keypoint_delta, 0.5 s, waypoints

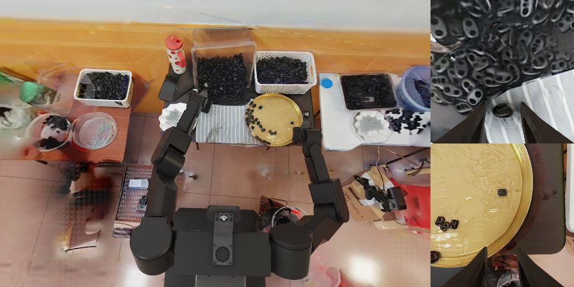R 415 1127 441, 1 91 42, 100 1 -4, 34. L -41 1192 617, 13 94 32, 93 0 -36, 40. Camera 1208, 2 95 33, 100 -2 0

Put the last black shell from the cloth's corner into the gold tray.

R499500500497501499506500500 L500502500463500515537500487
